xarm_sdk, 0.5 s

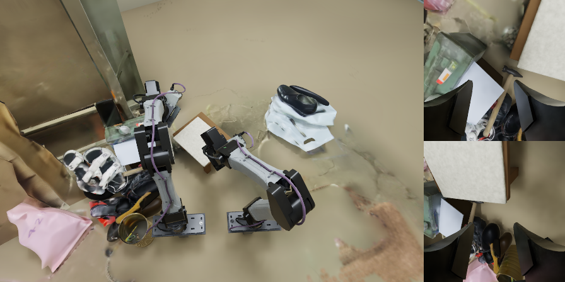R 255 7 286, 52 1 -85, -73 -52 -45, 58. L 456 217 278, 47 -14 -87, -55 -82 -17, 61. Camera -185 35 1157, 51 -3 -86, -5 -100 1
right.set_servo_cartesian([254.8, 7.3, 285.7, -152.4, -15.4, -62.1])
right.set_gripper_position(569)
left.set_servo_cartesian([456.0, 216.6, 277.6, -169.3, -27.2, -38.8])
left.set_gripper_position(595)

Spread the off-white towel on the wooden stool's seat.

right.set_servo_cartesian([255.2, 2.8, 281.9, -153.3, -16.7, -62.5])
right.set_gripper_position(594)
left.set_servo_cartesian([455.6, 212.1, 279.6, -170.4, -27.2, -38.3])
left.set_gripper_position(596)
